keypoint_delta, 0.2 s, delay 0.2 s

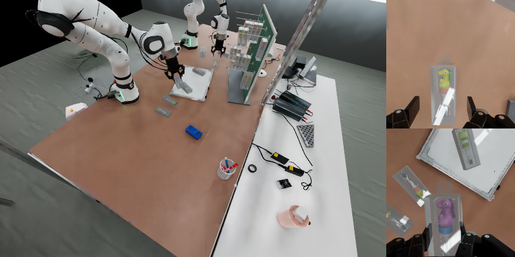R -69 654 907, 25 97 -5, 92 -23 32, 46. L 287 789 1526, 0 100 0, 100 0 -9, 72. Camera 876, 4 80 60, 100 -6 0

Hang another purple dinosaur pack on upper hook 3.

R542444572577482524502491482 L500500500504500500495500501
